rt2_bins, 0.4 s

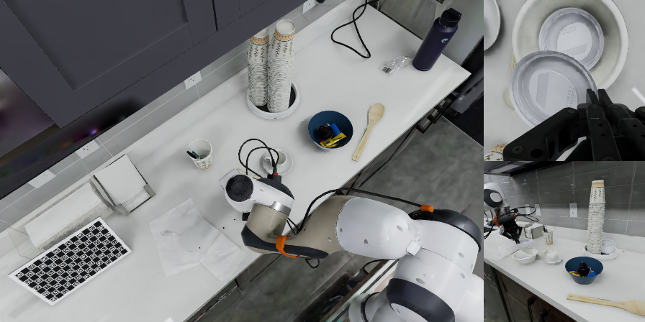R 514 98 120, 14 -18 -97, -69 69 -23, 5. Camera 202 323 1241, 36 -25 -90, -63 -77 -5

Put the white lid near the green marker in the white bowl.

0 121 117 122 128 128 121 254
